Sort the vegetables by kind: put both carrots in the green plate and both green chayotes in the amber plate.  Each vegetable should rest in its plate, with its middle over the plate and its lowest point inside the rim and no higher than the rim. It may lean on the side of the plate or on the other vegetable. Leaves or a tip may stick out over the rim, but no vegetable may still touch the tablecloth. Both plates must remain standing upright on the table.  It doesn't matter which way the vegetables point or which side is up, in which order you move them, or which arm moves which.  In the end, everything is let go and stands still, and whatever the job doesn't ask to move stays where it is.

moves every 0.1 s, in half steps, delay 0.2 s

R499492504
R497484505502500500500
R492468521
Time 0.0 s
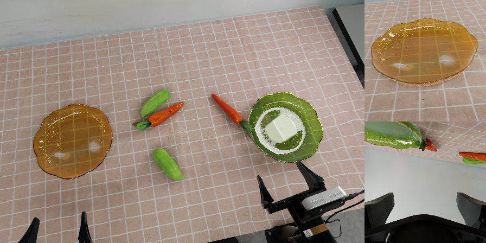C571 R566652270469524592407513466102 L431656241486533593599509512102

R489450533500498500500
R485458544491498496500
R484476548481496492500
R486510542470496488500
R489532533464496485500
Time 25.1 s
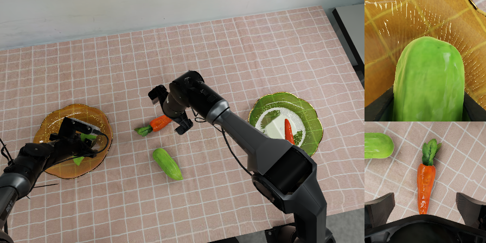C571 R493672313476597508437478574100 L430685298519587545593499464037

R495494493 L498506500
R497494493 L498504500
R497494493
R497496493
R497496493
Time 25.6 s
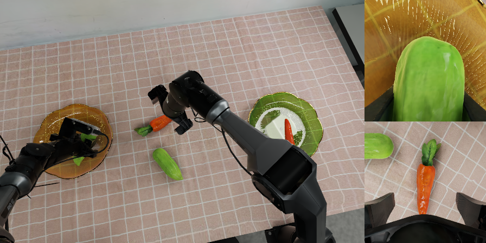C571 R493672313475597508437478574100 L429687298518587545593499464037

R497494493
R497494493
R497494493
R495494493
R495494493
R497494495
R497496495
R496496497
R498496498
R499496496
R499496496
R499496496
R499496496
R499496496
R499496496
R497504495498500500473 L500498500500498500529
R495512497498500500472 L500498500500498500529
R492532500496502497485 L500492500500500500524
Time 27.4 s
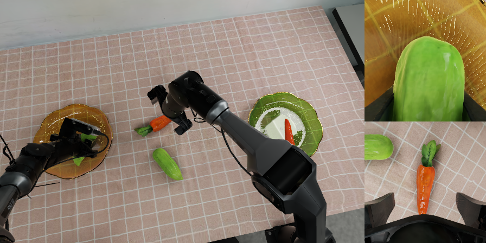C571 R492672313475597508437477574094 L429687297518587545593499464039

R489552504493502495500 L502486500500500500505
R485564505495500495500 L507470497
R484566507 L511452496500502500500
R484556507 L525436489498504498500
R484546509 L538426483496504497500
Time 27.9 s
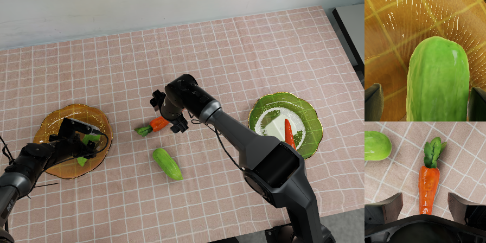C571 R492681313479598505437483575073 L429686297517588545594499466064

R487530506 L547432477489492494536
R489522504 L552444474482478490536
R494512501 L551456471478468489521
R494506501 L547462470476462489500
R496504499502500502460 L547466470477460491500
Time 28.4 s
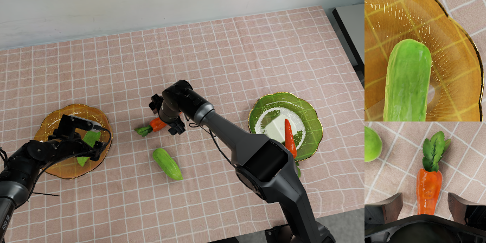C571 R490689314479598505437483576073 L435675293517590540596493473098

R496504499502500502460 L546468472477460493500
R496504499502500502460 L549472471478458496500
R496504499500498500462 L547474470478458498500
R496504497500498500468 L549476469480458500500
R496504497500498500470 L549476469482456500500
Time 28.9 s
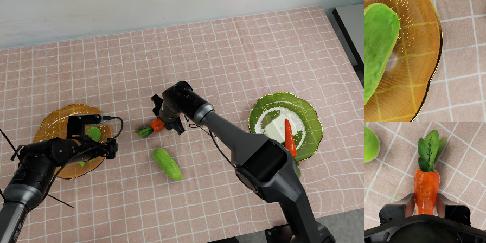C571 R490690314478597505437482576032 L445671287513595527599486504099

R496504497500498500471 L549478469483456503500
R498504500500498500471 L549480469485454505500
R498504500 L551482469486454507500
R496504497 L551486469486454507500
R496504497 L547490470488458510500
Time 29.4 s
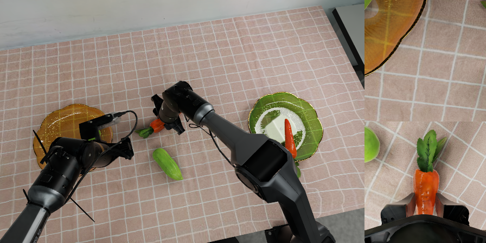C571 R490690314478597505437482576030 L456669280505599517593489535099

R496504497 L542496474490462510500
R496504497 L535500478494468511500
R496504497 L528500483496472511500
R496504497 L523500488496480509500
R498504500 L518498489498486508500
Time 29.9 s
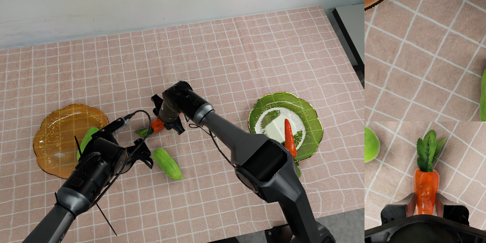C571 R490690314478597505437482576030 L466668275496599510580497559099

R498504500 L516498493498492508500
L513498494499494506500
L511500496499498506500
L511500496
L511502498
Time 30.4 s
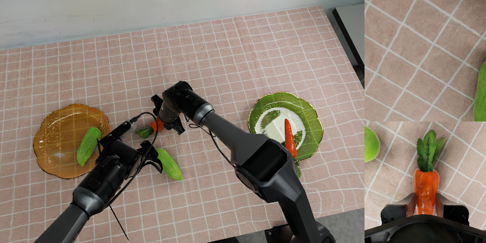C571 R489690314478597505437482575030 L470669273493599508575500566099

L511504498
L506500501
L504498503
L499496504
L499496504
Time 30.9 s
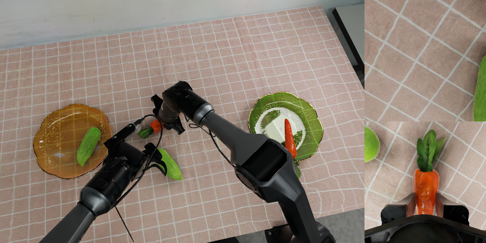C571 R489690314478597505437482575030 L472671272492599507575502567099

L499494504
L499496504
L499496504
L499494504
L499494504
L499496504
L499496504
L499494504
L499494504
L499494504
L499494504
L499494504
L499494504
L499496504
L500496502
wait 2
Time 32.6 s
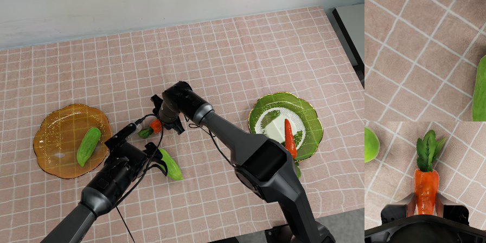C571 R489690314478597505437482575030 L472671272491599508575502566099

hold
R500492498
R502486498
R511470498500502500490
R521452496
R542438494
R559426491500504500490
R577430493498500498490
